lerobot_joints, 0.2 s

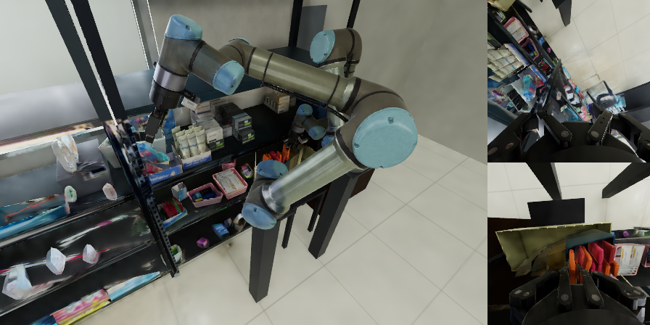R joints 84 -62 154 -197 -90 0, 363 -175 -77, 26 -2 -97, 8 100 0, 20. L joints 130 -126 113 -103 -83 -16, 155 621 409, 24 38 -89, -85 53 0, 88. Camera -482 711 785, 65 -42 -64, -54 -84 1
{"right_j1.pos": 84.3, "right_j2.pos": -61.9, "right_j3.pos": 153.6, "right_j4.pos": -196.9, "right_j5.pos": -90.1, "right_j6.pos": -0.2, "right_grip.pos": 23, "left_j1.pos": 129.9, "left_j2.pos": -125.7, "left_j3.pos": 112.8, "left_j4.pos": -103.4, "left_j5.pos": -82.9, "left_j6.pos": -15.6, "left_grip.pos": 100}

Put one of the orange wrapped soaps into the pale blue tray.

{"right_j1.pos": 84.2, "right_j2.pos": -66.5, "right_j3.pos": 154.4, "right_j4.pos": -193.0, "right_j5.pos": -90.0, "right_j6.pos": -0.4, "right_grip.pos": 0, "left_j1.pos": 129.9, "left_j2.pos": -125.7, "left_j3.pos": 112.8, "left_j4.pos": -103.4, "left_j5.pos": -82.9, "left_j6.pos": -15.6, "left_grip.pos": 100}
